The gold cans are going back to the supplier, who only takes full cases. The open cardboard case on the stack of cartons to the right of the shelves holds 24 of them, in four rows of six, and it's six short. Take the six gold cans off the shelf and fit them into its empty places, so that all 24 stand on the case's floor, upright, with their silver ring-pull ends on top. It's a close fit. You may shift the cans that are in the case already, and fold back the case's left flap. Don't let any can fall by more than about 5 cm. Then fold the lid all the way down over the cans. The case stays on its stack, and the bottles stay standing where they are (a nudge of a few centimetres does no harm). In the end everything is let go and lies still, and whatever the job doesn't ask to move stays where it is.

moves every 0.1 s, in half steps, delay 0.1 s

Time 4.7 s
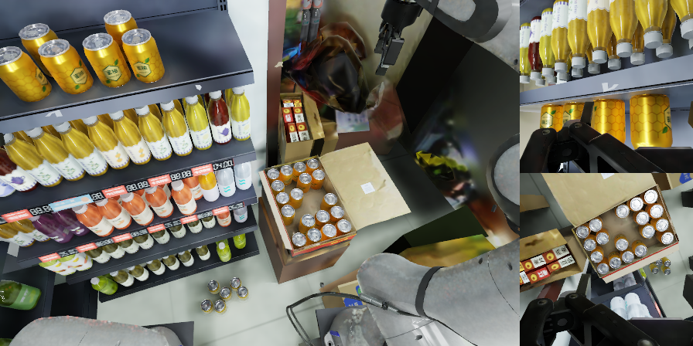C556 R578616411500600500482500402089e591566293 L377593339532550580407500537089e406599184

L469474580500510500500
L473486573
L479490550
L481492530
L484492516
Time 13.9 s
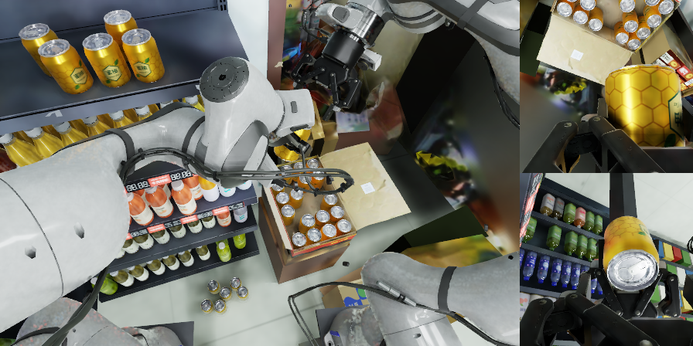C556 R527616367453573451573501432089e612578296 L521634360536585539427500568066e430558241

hold
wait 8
R493514496
R489526490
R482538485
R476544483
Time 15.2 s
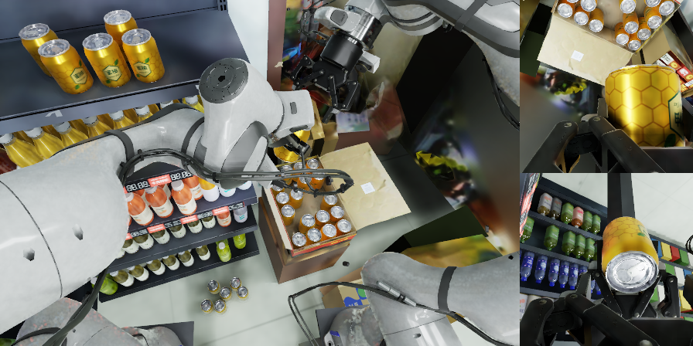C556 R526618365454573449574499432089e613578295 L520634360536585539427500568066e430558241

R476542483
R476536483
R479528487
R482520490
R487512495
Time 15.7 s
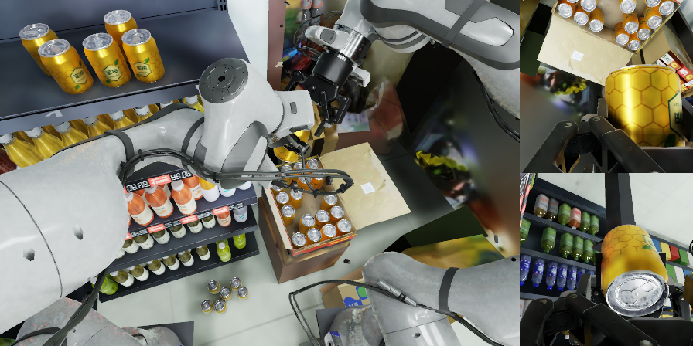C556 R523625362455573449573498432089e613578294 L520634360536585539427500568066e430558241

R490506499
R491500501
R492498504
R492498504505500504460
R492498504505500504460
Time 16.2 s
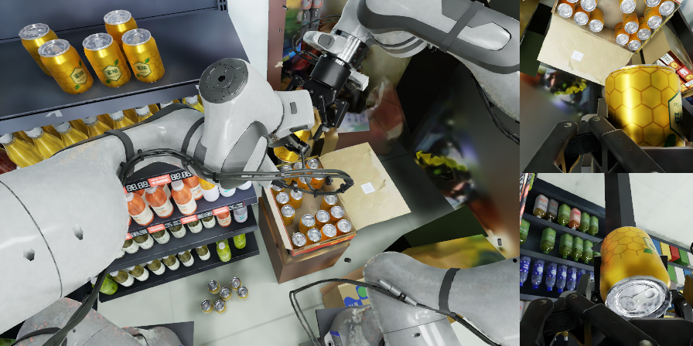C556 R522626361454573449573498432086e614578293 L520634360536585539427500568066e430558241

R495498502503500503460
R497498501503500503460
R499500502502500501460
R499500502502500501460
R499500502500500500460
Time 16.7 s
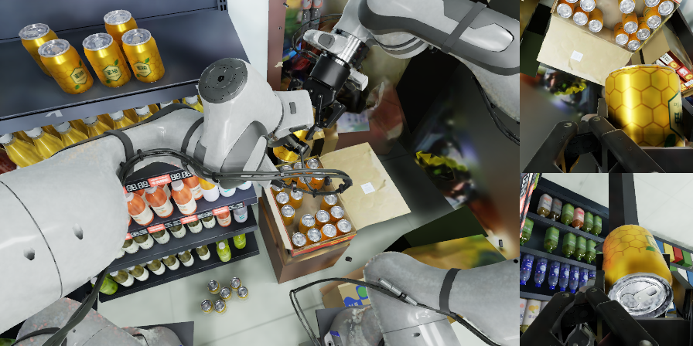C556 R522625362453573450573500432064e614578293 L520634360536585539427500568066e430558241

R499500502500500500460
hold
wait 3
L501498498498498499523
L499498496498498499523
R507508511 L492490487498498499523
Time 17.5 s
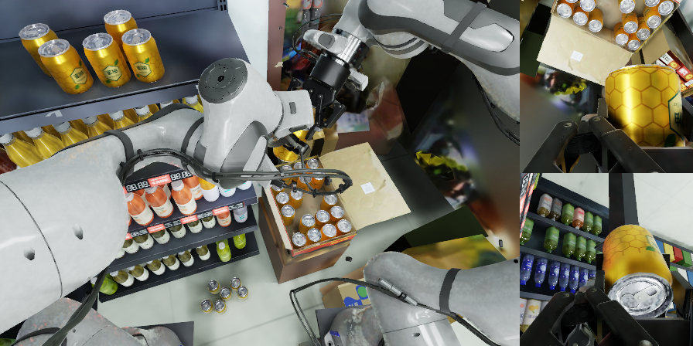C556 R522626362453573450573500431064e614578293 L520634360536585539427500568072e430558240

R515512518 L481486475498500499517
R531524534 L462480457497500501507
R541534546 L442480440
R550556557499508497490 L407474432499496502500
R555572561500518494490 L378468431503494499500
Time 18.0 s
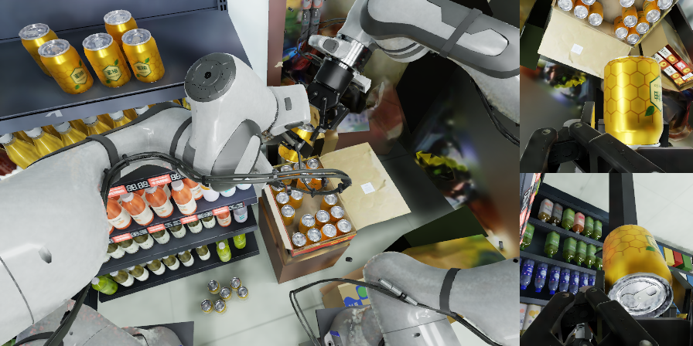C556 R527632367453574451572500431064e616580294 L516627357538583542426500567089e425560232

R558602560499530489490 L346466437508490496500
R560624552501540485490 L326466441510488495500
R562648542500546481490 L313468447512488496500
R562658534499552478490 L310472450512488496500
R564664530498554476490 L311472453514488496500
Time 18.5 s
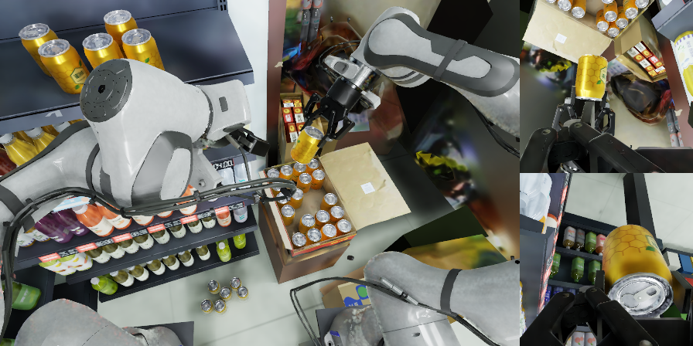C556 R538656378448578465554499416064e619582293 L489615351539576552420500560089e414571211

R564666528496556473490 L314474456514486496500
R566668529497556472490 L316476457514486496500
R568668530498556470490 L320476458514486496500
R570668530498556468490 L321476460513488498500
R567666533498556468490 L325476462513488498500
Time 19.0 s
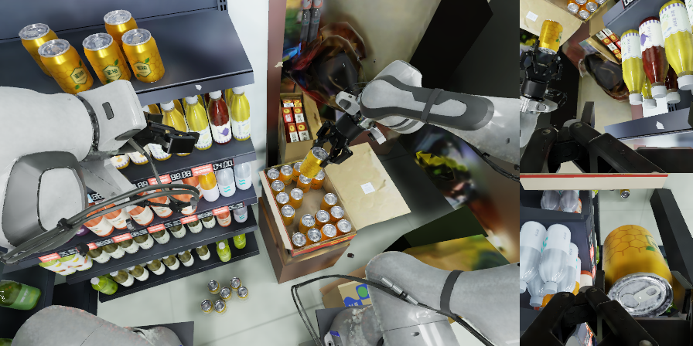C556 R549688385448584484523495403064e621584294 L455604346538566565414500550089e409588191

R565666533496556467490 L326476464513488498500
R562666534496556467490 L328478465512486496500
R559668531496556467490 L330478472512486496500
R555668529498556468490 L330476478511488498500
R547664524500554470490 L332474502510488497500
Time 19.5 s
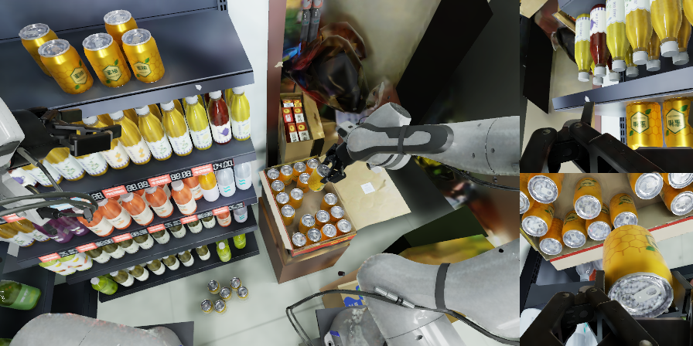C556 R559721391458591500488495401064e617589306 L423594342534553577408500540089e411600182

R537662521499552472490 L334474522508488496500
R524646517500548477490 L362486559502492501500
R518630517499544478490 L384496594496496505500
R513600517499536483490 L423508609491500508500
R515576518499530485490 L449516612489502509500
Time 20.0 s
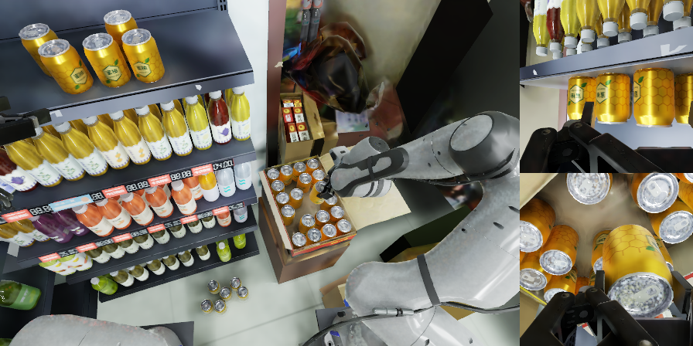C556 R562750392471595510461498408064e607598322 L399588347532544584406503534089e408599184

R515542518500520487490 L470520587488504511500
R518518517499514491490 L478520558490502511500
R518502515500510494490 L483518532492502510500
R519496513500508494490 L483516518493500508500
R520496509500506494490 L485516512493502508500
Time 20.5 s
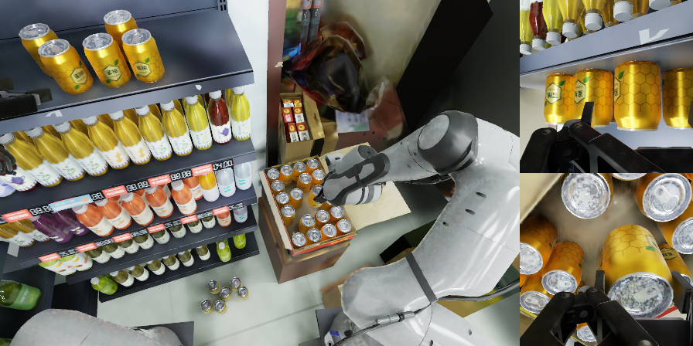C556 R562755393475596512455500410064e601602328 L396588356532547583406502535089e402590192

R517496506498506495490 L488518511493502508500
R513494505498504495490 L490518509494502506500
R508494503 L497514508494502504500
R504494499 L501508504
R503494497 L502502501
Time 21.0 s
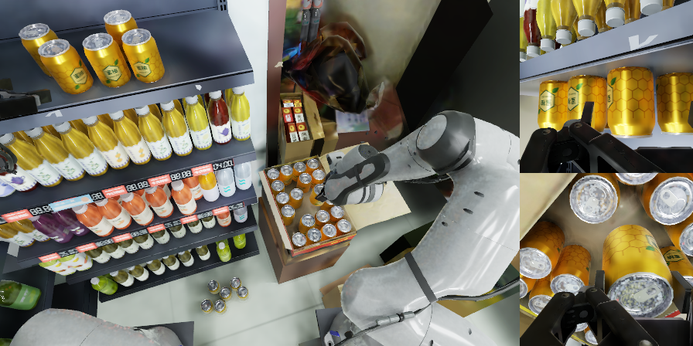C556 R564756395476596513453500412064e600602329 L395590358530550582406500535089e402589193

R504494495
R504496493
R504498493
R502500494
R500500494
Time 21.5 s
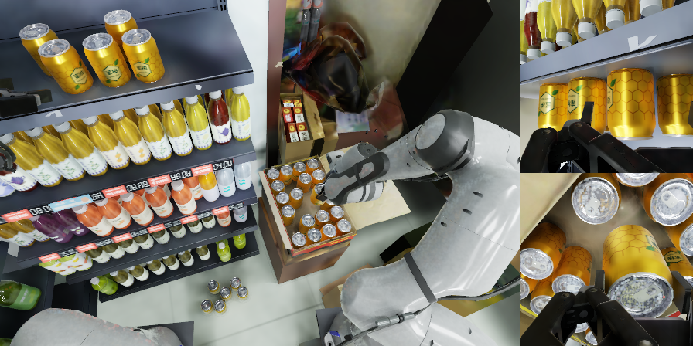C556 R564755394478597512453500412064e600601329 L394590358530550581406500535089e402588194

R498500495
R498500495
R499500497
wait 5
L503502499
L502504501
L502504501
R499508497 L508510513500496500494
R498516495 L512514525500490500494
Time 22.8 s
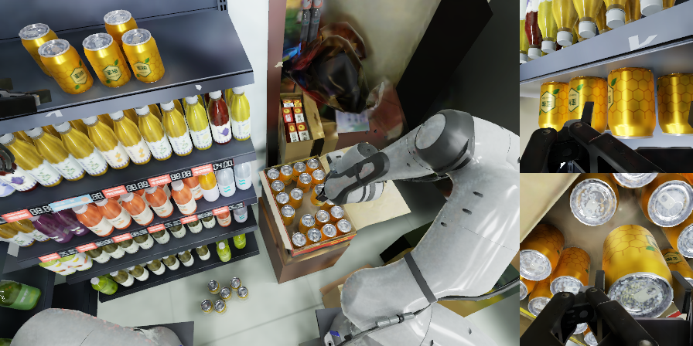C556 R564755394478597511453500412064e600601329 L395590358531550581406500535088e402588194

R499524497 L519520549500482500495
R498532499 L525524570500476500500
R497530503 L526528585500480500500
R494526506 L525528595497484501500
R492522510 L518524591497490501500
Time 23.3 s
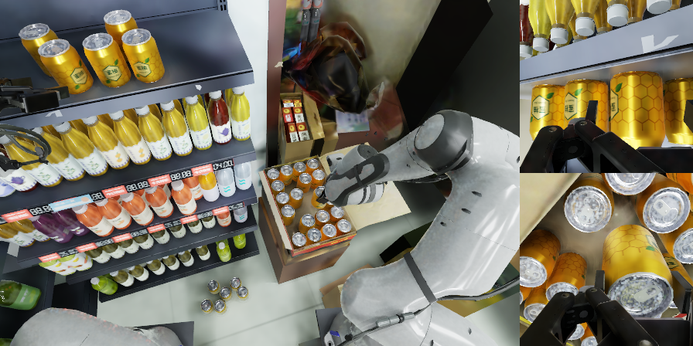C556 R565757392478597510453499412064e599602329 L400595367525549583404499529083e402583199

R493518515 L513518585498492499500
R495516515 L503510571499492497500
R495512513 L496502560499492497500
R499512508 L492496544499492496500
R501514504 L489492532501492496500
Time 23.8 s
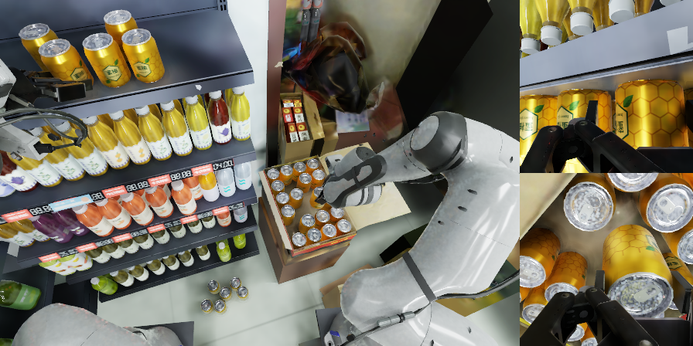C556 R564759393477597512453500411064e599604330 L403598376524551583404499528083e401577207

R502518501 L490492524501494496500
R500524500 L489492520501494496500
R500532500 L490490518501494496460
R500540500 L490490518501494496460
R499550502 L492492516501496496460
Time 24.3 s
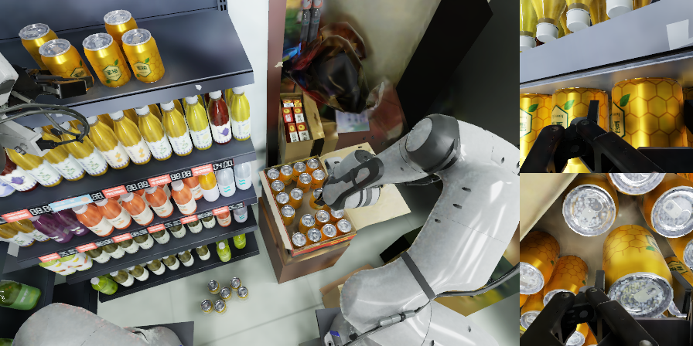C556 R564764393478597512453500412064e599609333 L402597377523550584404499527070e401575209

R499558502 L495498513499496497460
R499564504 L499500510500498500460
R499570504 L499500504500498500460
R499568504 L500500500500500500460
R498566506
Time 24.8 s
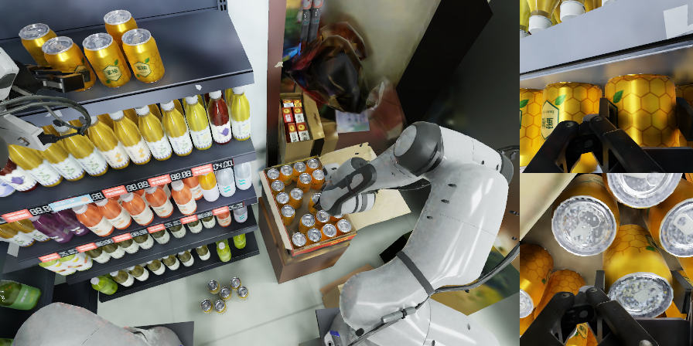C556 R564776393478597511453500412064e598617336 L401597379522550584403500525064e402574211

R500552506 L501490496
R500542506 L501482496
R502524505 L501468490
R502510505 L503454484
R501506503502500501514 L507450462
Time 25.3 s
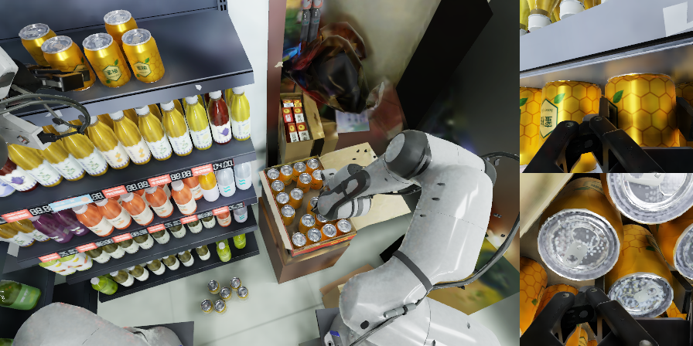C556 R564782394478597512453500412064e597625338 L401596379522550584403501525064e402574210

R502506501500500500511 L510454440
R501506498500500500511 L511466411
R501506496 L510476389
R501490492 L516486366
R502470488 L521494353
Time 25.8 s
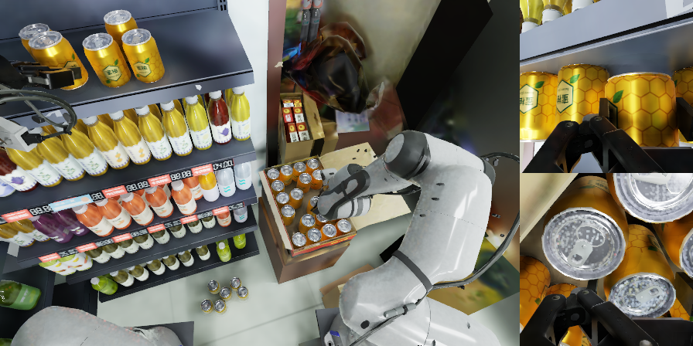C556 R564783394478597513453500412075e597624338 L402590370523551583403502525064e406579202

R501436485 L546504353501502504490
R502404482 L569514359500504506490
R499360478 L599528388497508509490
R496326475495498502500 L618538413494510511490
R491302465493486508500 L627546442492512512490
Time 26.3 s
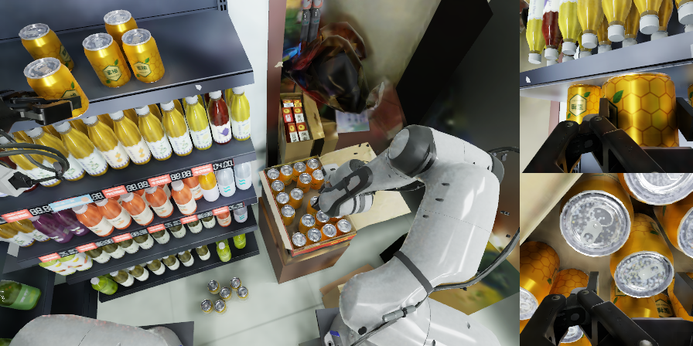C556 R563771397477596516454503411075e599615334 L415592350526553581404502530064e412592187

R491292453490474511500 L627550461490512511490
R490290444489462513500 L629548476488512511490
R492296438489456513500 L632546486488514511490
R486304436491452514515 L632544490489516509490
R479310438491452514515 L630544496488516511490
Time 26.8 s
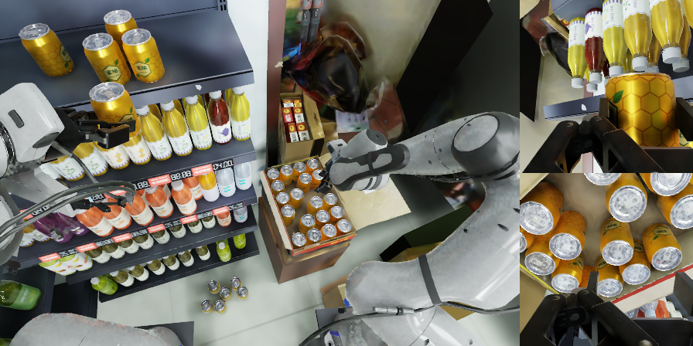C556 R559734396466594508472498404077e611595316 L439601346530561574407499538064e412594185

R472314440491452514512 L627544499488514511490
R471314442491452514500 L625544505488514511490
R473316444493452515500 L626544509489512509490
R473318449493452515500 L625542511489512509490
R476318454493452515500 L626540513489512509490
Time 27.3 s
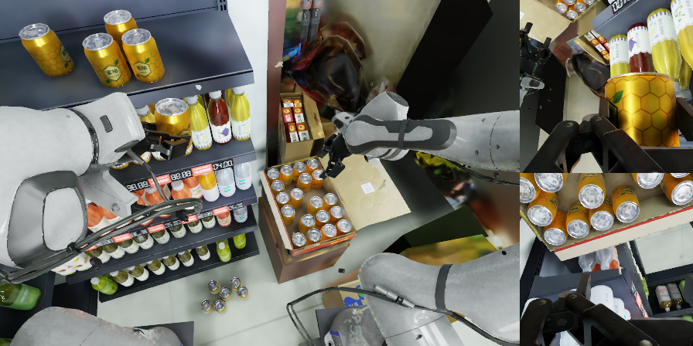C556 R552701391455589494500494400089e618585298 L463610345534569565412499547064e410587192

R476316460493452515500 L626538515489514509490
R474314464495452515500 L625534517489514509490
R474312466494452517500 L626532520489514509490
R472312465494452519500 L628532522489514509490
R470310464495452521500 L629534525489514509490
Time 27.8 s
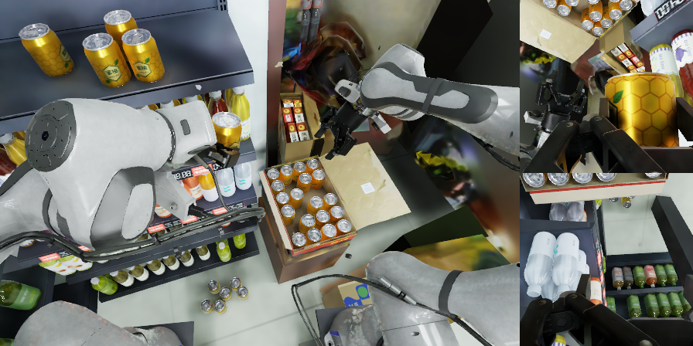C556 R547668387452585479529493404089e618581292 L486619346536575555417499556064e412575205

R463310460494450523500 L628536533489514509490
R459310454494450523500 L627538537489514509490
R447316444494450523500 L619540547489512509490
R438322434495450521500 L614542556489512509490
R433344424495452520500 L595538562491512508490
